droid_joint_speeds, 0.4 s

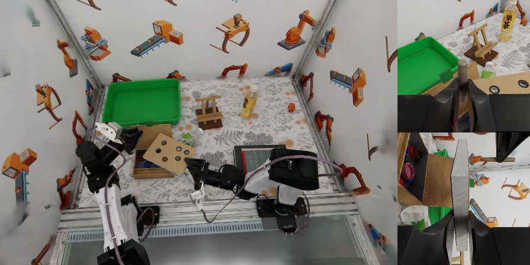R joints 74 95 20 76 2 -85, 158 75 160, 32 95 2, 6 -4 100, 17. L joints 23 34 27 8 62 2, 252 248 264, 77 -63 3, -63 -77 -3, 11. Camera -193 27 950, 52 -1 -85, -5 -100 -2

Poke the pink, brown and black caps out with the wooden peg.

[-0.48, -1.01, -0.10, -0.87, -0.77, 0.81, 1.00, -0.02, 0.04, 0.03, -0.12, -0.05, 0.08, 0.96]
